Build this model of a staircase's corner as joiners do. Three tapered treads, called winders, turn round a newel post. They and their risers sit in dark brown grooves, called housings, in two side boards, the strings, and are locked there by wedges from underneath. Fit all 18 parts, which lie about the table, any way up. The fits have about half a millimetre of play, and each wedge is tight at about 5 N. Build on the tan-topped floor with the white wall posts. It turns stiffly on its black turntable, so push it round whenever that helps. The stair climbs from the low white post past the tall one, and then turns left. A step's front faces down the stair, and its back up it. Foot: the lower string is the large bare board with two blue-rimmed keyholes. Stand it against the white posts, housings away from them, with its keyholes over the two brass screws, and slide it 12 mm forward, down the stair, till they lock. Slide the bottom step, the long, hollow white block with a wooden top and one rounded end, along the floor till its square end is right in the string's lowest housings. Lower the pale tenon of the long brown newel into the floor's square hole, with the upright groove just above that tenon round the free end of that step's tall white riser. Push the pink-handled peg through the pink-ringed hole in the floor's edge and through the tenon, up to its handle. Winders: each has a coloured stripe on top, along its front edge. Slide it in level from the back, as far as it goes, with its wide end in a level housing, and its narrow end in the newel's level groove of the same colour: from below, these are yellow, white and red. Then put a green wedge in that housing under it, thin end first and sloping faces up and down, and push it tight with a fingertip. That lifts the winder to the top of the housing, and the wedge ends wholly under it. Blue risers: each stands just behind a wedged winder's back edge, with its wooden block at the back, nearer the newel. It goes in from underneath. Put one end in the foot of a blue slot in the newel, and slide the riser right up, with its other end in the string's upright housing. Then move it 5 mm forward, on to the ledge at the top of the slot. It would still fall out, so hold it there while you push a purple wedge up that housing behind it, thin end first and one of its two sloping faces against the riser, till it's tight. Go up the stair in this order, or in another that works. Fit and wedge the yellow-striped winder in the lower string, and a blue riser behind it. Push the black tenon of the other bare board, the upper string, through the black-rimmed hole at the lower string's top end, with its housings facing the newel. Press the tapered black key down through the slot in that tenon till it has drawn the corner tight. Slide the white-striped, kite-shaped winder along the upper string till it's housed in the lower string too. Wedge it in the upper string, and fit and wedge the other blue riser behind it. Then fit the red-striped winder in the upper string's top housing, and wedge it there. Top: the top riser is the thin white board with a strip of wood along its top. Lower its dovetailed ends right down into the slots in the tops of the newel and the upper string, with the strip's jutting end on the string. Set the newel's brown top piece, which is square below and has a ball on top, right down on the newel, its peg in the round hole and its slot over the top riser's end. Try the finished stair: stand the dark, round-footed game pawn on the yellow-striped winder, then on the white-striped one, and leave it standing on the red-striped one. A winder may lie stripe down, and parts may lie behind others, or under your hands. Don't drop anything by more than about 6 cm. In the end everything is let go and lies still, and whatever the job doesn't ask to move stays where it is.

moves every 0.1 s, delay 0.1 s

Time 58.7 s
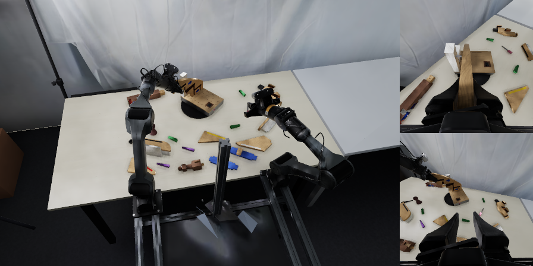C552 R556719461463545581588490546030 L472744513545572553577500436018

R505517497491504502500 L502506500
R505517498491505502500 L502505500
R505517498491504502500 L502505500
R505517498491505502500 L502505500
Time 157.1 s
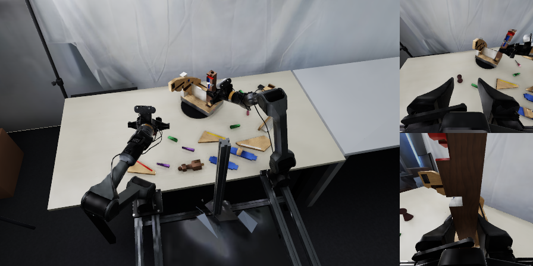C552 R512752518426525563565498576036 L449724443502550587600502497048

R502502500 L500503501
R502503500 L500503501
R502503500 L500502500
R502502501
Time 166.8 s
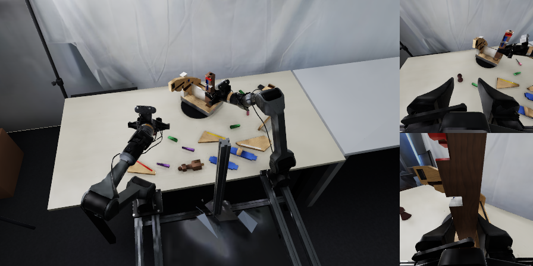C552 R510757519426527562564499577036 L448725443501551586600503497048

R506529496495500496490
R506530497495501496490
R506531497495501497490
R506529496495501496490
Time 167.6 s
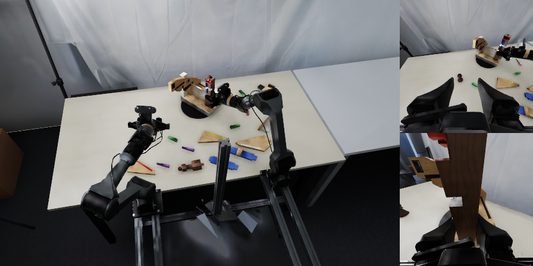C552 R511762519426527562564499577036 L448725443501551586600503497048

R505522496495501496490
R504519497496500497490
R504516497497500497490
R503513498497500498490
R503511498498500499490
R502508499
R501505499499500500490
R502505499
R502506499
R502506499
R502506499
R502506499
R502506499
R501505499
R502505499
R501505499
R502506499
R504507499
R504508499498501499490
R504508499
R504508499497501499528
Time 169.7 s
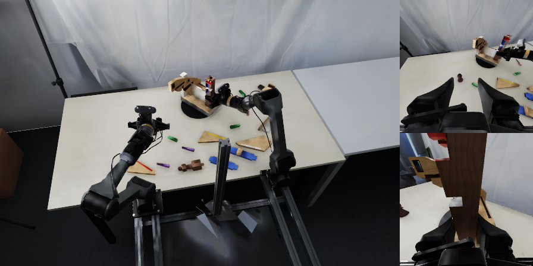C552 R511762519426526562564500577036 L448725443501551586600503497048

R504508499498501499528
R504509498498501499519
R504509498
R504509497497500499500
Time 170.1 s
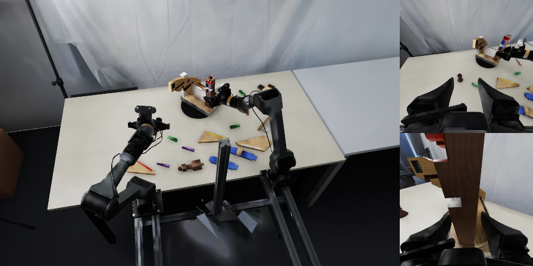C552 R511761520426526562565499576063 L448725443501551586600503497048

R503509497497500499500
R503509497497500499500
R503509497497500499500
R503509497497500499500
R509507492497500499500
R514505488497500499500
R517504486497500499500
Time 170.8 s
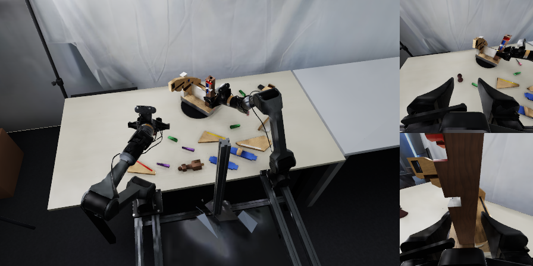C552 R512762519426526562565500576063 L448725443501551586600503497048

R514503489
R512502490
R511503489
R511504489
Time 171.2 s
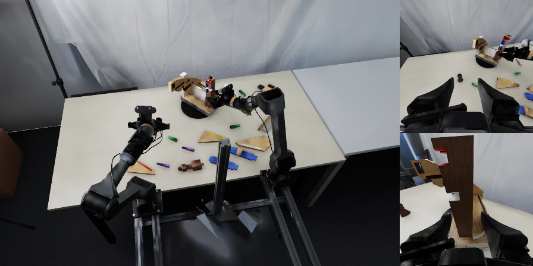C552 R515761517427526563565501576063 L448725443501551586600503497048

R511504489
R510504489
R510504489
R509504490
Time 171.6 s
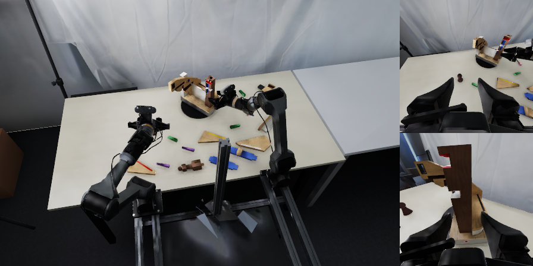C552 R518760515427526563565501576063 L448725443501551586600503497048

R507505492
R505505493
R504506494
R504506494
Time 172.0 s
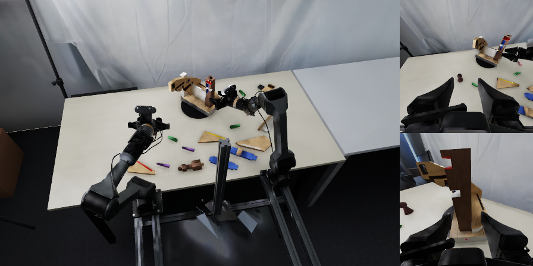C552 R518759514427526563565501576063 L448725443501551586600503497048

R504506494
R504506494
R504506494
R504506494
R503505496
R502503498
R501502499
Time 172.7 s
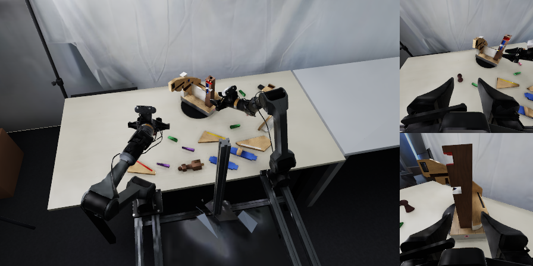C552 R519761513426527562565501576063 L448725443501551586600503497048

hold
hold
R509491502501505498473
R517481504503509497473
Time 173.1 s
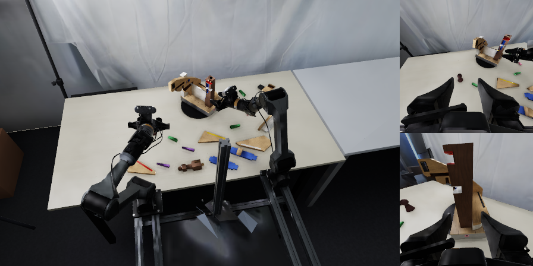C552 R519760513426527562565500576057 L448725443501551586600503497048

R529470505504516495486
R539465506504521495500
R546464501502523495500
R549465495500523495500
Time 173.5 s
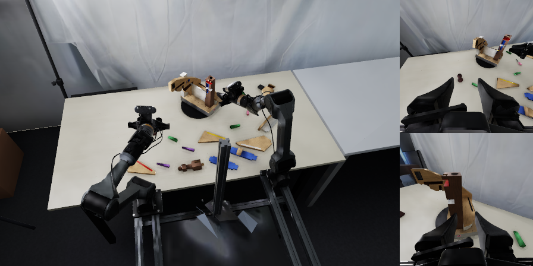C552 R530747514441526576577492563037 L448725443501551586600503497048

R549476493498523496500
R547486494496523498500
R543504500493523499500
R539517505491523499500
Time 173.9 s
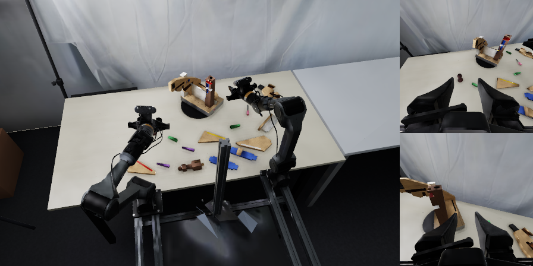C552 R543739512460528587589489544037 L448725443501551586600503497048

R534528506488521499500
R531533504487520499500
R528539500485518500500
R525542496483517500500
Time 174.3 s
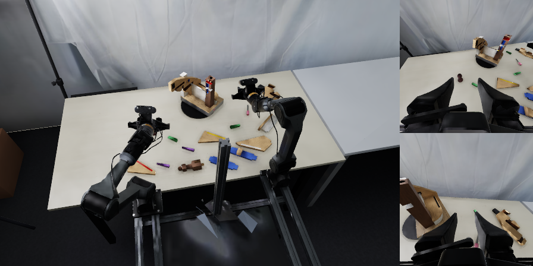C552 R555745514482537591597492522037 L448725443501551586600503497048

R521545491482516500500
R518547487481515501500
R513547483480514502500
R510547480479512503500
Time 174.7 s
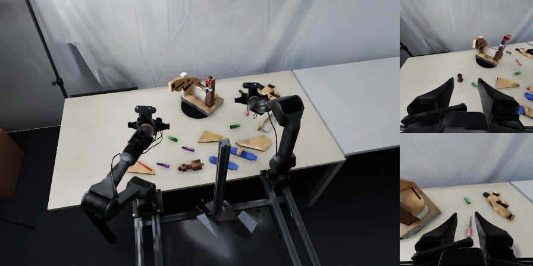C552 R564759511501553584600495502037 L448725443501551586600503497048

R504545478479510504500
R500541479481508505500
R497532483485505504500
R495527488489503504500
